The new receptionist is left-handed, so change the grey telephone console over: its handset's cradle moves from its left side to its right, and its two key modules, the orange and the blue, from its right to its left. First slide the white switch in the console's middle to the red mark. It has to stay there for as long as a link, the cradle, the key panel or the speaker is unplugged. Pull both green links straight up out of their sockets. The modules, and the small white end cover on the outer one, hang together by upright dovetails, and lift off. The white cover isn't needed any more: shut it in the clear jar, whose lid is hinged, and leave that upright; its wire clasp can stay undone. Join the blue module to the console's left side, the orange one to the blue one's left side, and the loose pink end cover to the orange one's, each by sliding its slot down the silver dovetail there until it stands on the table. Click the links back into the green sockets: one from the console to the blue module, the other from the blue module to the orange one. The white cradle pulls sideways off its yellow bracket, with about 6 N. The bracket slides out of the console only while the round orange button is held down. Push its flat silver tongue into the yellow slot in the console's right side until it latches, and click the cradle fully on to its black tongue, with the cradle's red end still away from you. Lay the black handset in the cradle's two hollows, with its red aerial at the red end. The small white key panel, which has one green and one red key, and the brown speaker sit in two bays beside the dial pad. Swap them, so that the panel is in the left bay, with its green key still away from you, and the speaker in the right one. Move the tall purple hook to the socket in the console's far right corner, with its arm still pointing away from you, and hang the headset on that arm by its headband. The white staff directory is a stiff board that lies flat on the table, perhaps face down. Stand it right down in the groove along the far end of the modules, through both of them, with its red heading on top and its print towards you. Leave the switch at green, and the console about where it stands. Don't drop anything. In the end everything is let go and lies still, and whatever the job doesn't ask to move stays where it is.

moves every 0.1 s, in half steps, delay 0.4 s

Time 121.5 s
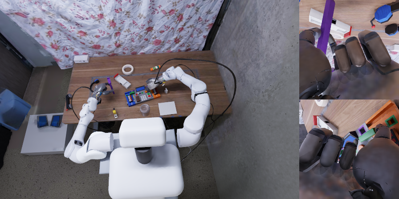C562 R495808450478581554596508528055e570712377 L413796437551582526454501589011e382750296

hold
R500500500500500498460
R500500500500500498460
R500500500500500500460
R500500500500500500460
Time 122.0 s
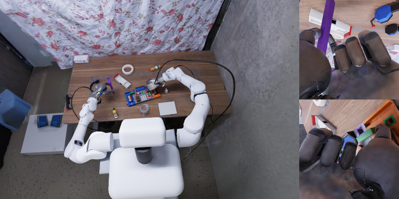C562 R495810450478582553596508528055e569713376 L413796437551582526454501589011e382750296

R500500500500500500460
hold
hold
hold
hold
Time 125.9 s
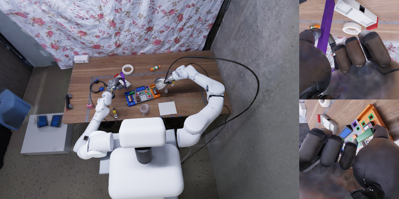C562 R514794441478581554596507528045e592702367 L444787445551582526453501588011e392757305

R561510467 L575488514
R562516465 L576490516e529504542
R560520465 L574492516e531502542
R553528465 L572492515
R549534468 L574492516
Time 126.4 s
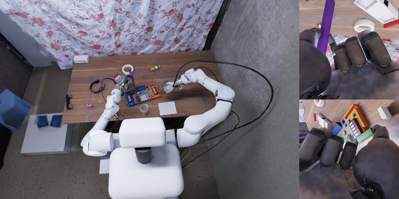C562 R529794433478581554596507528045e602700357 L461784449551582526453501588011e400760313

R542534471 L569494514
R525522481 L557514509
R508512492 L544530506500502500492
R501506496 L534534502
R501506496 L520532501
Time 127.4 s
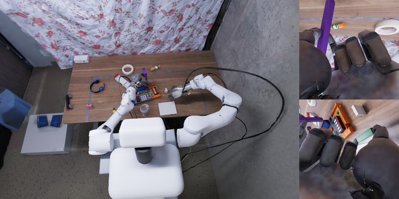C562 R544800425478581554596507528045e608700349 L487787454552582526454501589011e415762325

R499498504 L505518497
L505518497
L505518495
L503512497
L503506497
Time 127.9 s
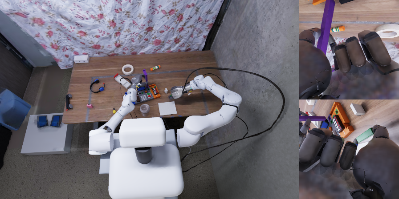C562 R544801424478582553596507528045e608699349 L488792454551582526454501589011e416763324

L502504499
L502504499
hold
hold
hold
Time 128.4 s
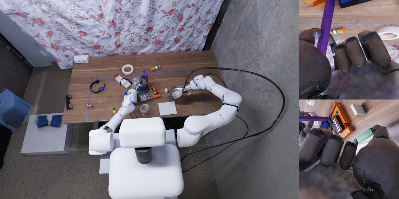C562 R544801425478582554596507528045e608699349 L489794454551582525454501589011e417763324

L500502498500502502493
L499504498
L496504499501504502493
L496504499501506502493
L496506499
L496504501501502502493
L496506501
L496508501
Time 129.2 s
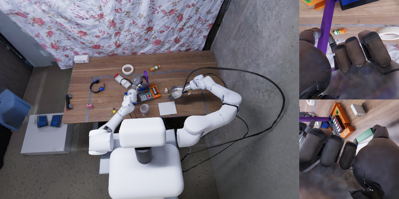C562 R544801425478582554596507528045e608699349 L489795453551582524456501590011e416763324

L498512500
L498514500
L500516500
L498518500
L499516498
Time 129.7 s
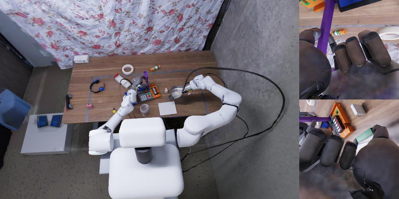C562 R544801425478582554596507528045e608699349 L489796453551583524458499591011e415763324

L499516498
L499518498
L499518498
L499518498
L498520500
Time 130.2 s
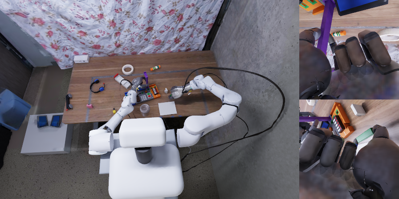C562 R544801425478582554596507528045e608699349 L489799453551582525458499591011e416763324

L498518500
L500510498
L500506498
L500506498
L499506498
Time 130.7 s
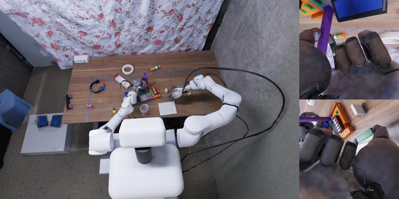C562 R544801425478582554596507528045e608699349 L489803453551583525458499591011e416763324

L499506498
L499506498
L499504498
L499504498
L499504498
L500504498
L500504498
L500500500
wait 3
L500500500500500500529
L500500500500500500529
L500498500502500500518
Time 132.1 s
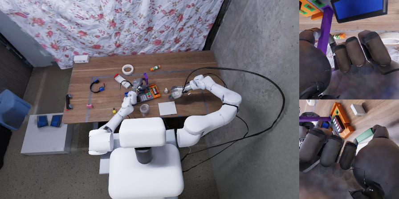C562 R544801425478582554596507528045e608699349 L489803453551583524458499591011e416763324

L499492504
L499492504
L500494502
L500494502
L500496502
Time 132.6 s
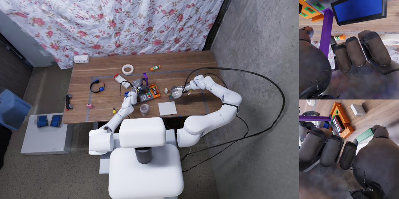C562 R544801425478582554596507528045e608699349 L489804453551583524458500591034e416763324

hold
hold
hold
hold
L476494490
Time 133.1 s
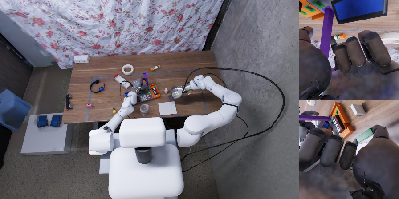C562 R544801425478582554596507528045e608699349 L489803453551583525458499591034e415763323

L449486480
L450484457496500509509
L469480439492502517509
L492480447493504513505
L513488445492506519514
L524494434488506526513
L530492450492506517506
L551500467492506517513
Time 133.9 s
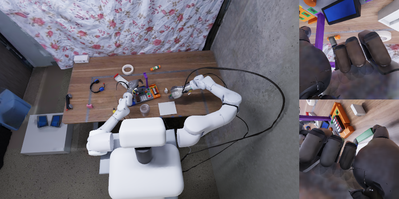C562 R544801425478582554596507528045e608699349 L479799445544587522458498591042e408762318

L562512473490506524512
L570508475492508519506
L566514491492506519509
L559520504489504522509
L560516508491506520505
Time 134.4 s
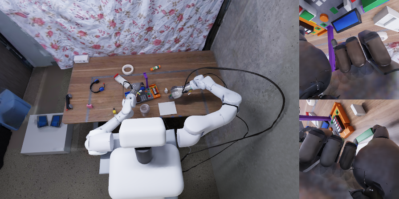C562 R544801425478582554596507528045e608699349 L484799434526596513461498592063e407761321

L535506508497504512500
L522508513496502507500
L516512518496502507500
L518508519498502508500
L515508514496502507500
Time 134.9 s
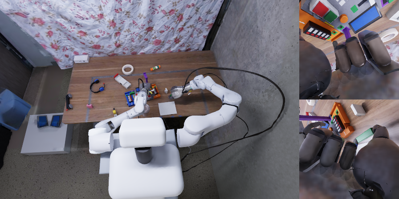C562 R544801425478582554596507528045e608699349 L498803433510599505465499594074e419758335

L514508511497502505500
L511506513499500504500
L510508509497500503500
L512506509497502505500
L510504511
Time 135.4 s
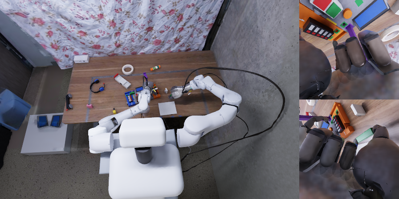C562 R544801425478582554596507528045e608699349 L501805437504600502466499594074e424756341

L509502506
L504502499
L503502497
L502502499
L502500499
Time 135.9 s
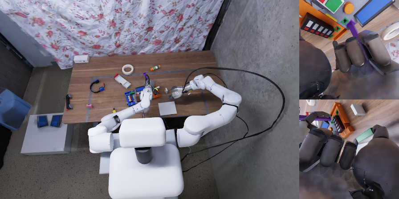C562 R544801425478582554596507528045e608699349 L503806440501600501467499594074e428754344

L503502497
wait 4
L500512500
L500520500500498502500
L498524500
L498520500
L498518500
L498518500
L498516501
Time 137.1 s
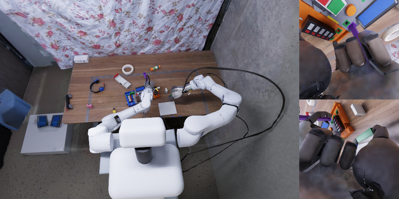C562 R544801425478582554596507528045e608699349 L504809439500600500466500594074e429755343

L498510501
L498508501
L500506502
L498506501
hold
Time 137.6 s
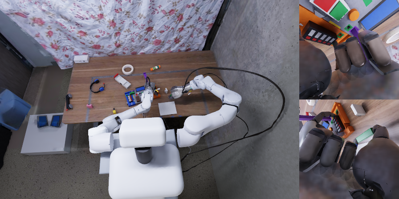C562 R544801425478582554596507528045e608699349 L504813439500600500466500594074e430755342

L498500501500498500460
L498500501500498500460
L498502501500500500460
L498502501500500500460
L498502500500500500460
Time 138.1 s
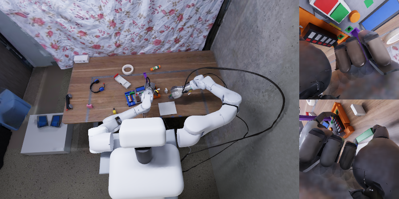C562 R544801425478582554596507528045e608699349 L504814439500600500466500594069e430756342

hold
hold
hold
hold
L498496501
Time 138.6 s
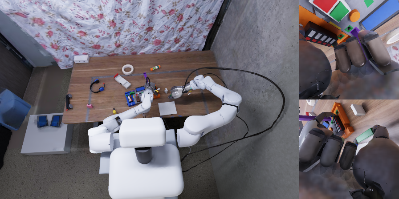C562 R544801425478582554596507528045e608699349 L504814439500600500466500594063e431756342

L499490504
L499488504
L501482504
L503478507
L503478507
L503476507
L503476505
L503478507
L503478507
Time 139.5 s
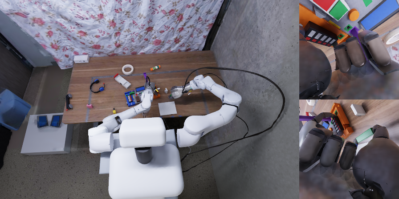C562 R544801425478582554596507528045e608699349 L503812439500600499466501594063e430755343

L503476505
L503476505
L503484505
L503488505
L503490505
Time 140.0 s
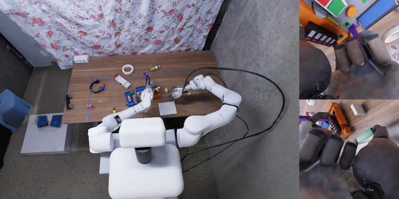C562 R544801425478582554596507528045e608699349 L503809439500600499466501594063e429754344

L503490505
L503490505
L503490505
L503492505
L501494502
L501496502
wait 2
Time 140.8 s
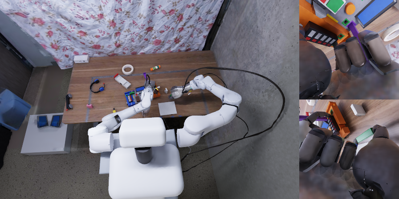C562 R544801425478582554596507528045e608699349 L503807440500600500466500594063e429754344

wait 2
L500472498
L501444496
L511438486
L521448472
L528464449
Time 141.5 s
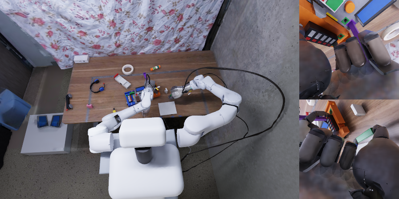C562 R544801425478582554596507528045e608699349 L504806440500600500466500594063e429753345

L527468439
L521484456e510512486
L482492471e483518475
L445496471496498499490
L449496482
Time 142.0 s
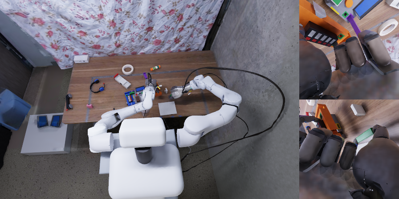C562 R544801425478582554596507528045e608699349 L507793433500600501465499594063e428751347

L452494487
L440494486e448512467
L426496484e439512461
L449500488
L449498488
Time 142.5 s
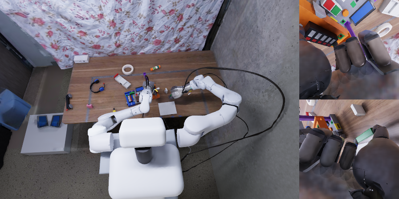C562 R544801425478582554596507528045e608699349 L500790426500600500466500594063e421753344

L440494486500498500490
L423492486
L453496489
L451496490
L440496486
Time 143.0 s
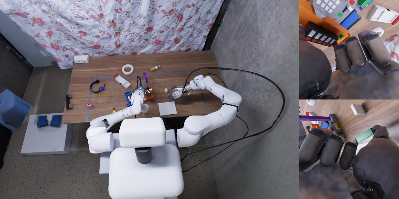C562 R544801425478582554596507528045e608699349 L486789423500600500465500594063e409754337

L421494486
L451494490
L451494490
L440494486
L421492487
